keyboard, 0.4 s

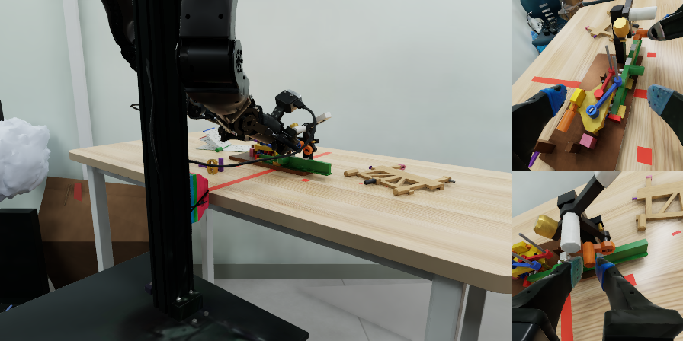R 92 151 838, 63 40 66, 59 30 -75, 13. L 12 135 960, 91 31 -29, -37 24 -90, 94. Camera 230, 0 25 97, 100 0 0

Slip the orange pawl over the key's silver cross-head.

R> d3 f3 x13
